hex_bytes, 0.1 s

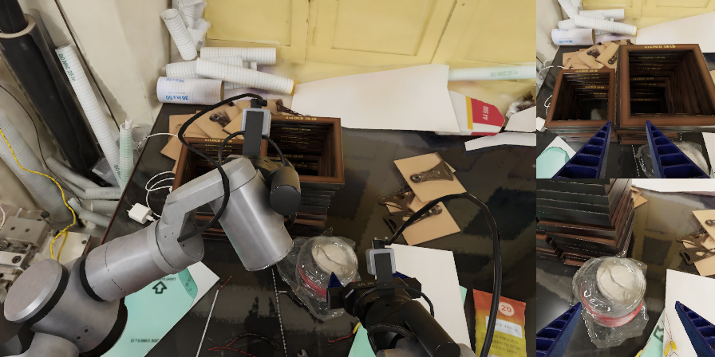R 183 761 318, -12 59 80, 99 3 13, 103. L -11 590 457, 6 62 79, 100 0 -7, 40. Camera 957, 0 81 58, 100 0 0

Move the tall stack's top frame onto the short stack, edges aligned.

8008008008008008000008098008568008008009CE
